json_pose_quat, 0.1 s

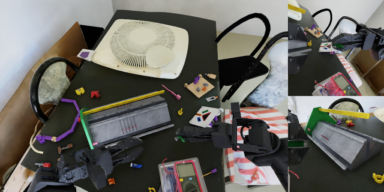R 365 -95 148, 34 80 -50, -30 -41 -86, 13. L 344 70 144, 34 -89 -31, -66 0 -75, 26. Camera 142 78 750, 57 -8 -82, -13 -99 0
{"right": {"position": [0.365, -0.095, 0.148], "rotation": [0.496, -0.837, 0.220, -0.073], "gripper": 0.013}, "left": {"position": [0.344, 0.070, 0.144], "rotation": [0.087, 0.401, -0.702, 0.582], "gripper": 0.026}}

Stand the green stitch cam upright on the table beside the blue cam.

{"right": {"position": [0.363, -0.077, 0.144], "rotation": [0.522, -0.805, 0.280, -0.031], "gripper": 0.000}, "left": {"rotation": [0.088, 0.401, -0.702, 0.582], "gripper": 0.024}}
